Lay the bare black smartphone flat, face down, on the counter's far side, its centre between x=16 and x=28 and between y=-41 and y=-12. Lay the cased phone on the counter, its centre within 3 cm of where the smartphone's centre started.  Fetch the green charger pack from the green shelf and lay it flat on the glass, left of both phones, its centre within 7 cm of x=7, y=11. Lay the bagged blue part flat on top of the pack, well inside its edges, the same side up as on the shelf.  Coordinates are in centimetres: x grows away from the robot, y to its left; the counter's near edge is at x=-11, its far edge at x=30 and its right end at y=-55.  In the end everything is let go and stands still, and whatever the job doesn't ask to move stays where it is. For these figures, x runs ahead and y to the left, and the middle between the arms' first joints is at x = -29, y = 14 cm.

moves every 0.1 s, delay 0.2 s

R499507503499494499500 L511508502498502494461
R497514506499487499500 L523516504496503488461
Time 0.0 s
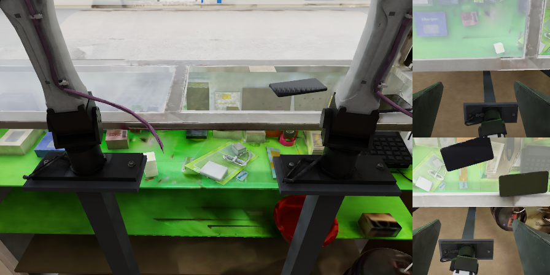C539 R574531418502587549600499499087 L426532421501587550600500498087

R496519510499480499500 L534522507494505482478
R495519511500476499500 L542523510494506478500
R496513509501480499500 L535516508496505481500
R495514509500479499500 L537516507497505480500
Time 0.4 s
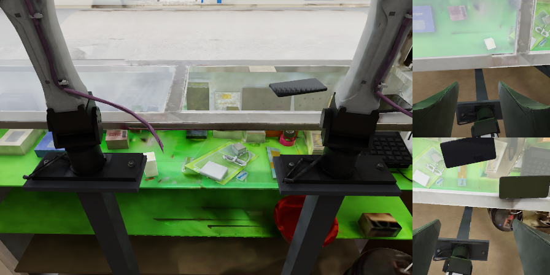C539 R573537420497588547600498509087 L431538422510589544599490496048

R495516511500478499500 L541516508497506478500
R496514510501481499500 L536513505497506481500
R495516510501479499500 L538513505496506480500
R495516511501478499500 L541516506495506478500
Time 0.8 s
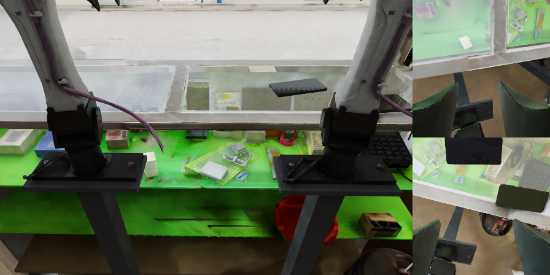C539 R572543422489589543595497530087 L442546424530588538595470493048

R495513509501481500500 L536513505495505481500
R495515511500479500500 L538514504494505479500
R495517511501477499500 L541514506496506478500
R495514510501481500500 L536511503496505480500
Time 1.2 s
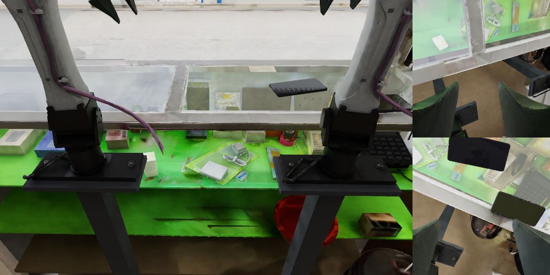C539 R571548424482590539588497547087 L450552426545583532589455492048

R495516510501479500500 L538513502494506479500
R494516512501478500500 L540513504494506477500
R494514511501481500500 L535510502494506480500
R494516511501479500500 L537511501493506479500
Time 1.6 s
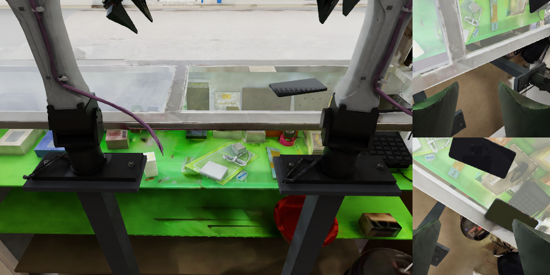C539 R571554426476591534578497563087 L460559429560575526579440490048

R494517512501477500500 L539511503494506477500
R494514511502480500500 L535509501494505480500
R493516511501479500500 L536511499492506479500
R491517512502477500500 L538510501493506477500
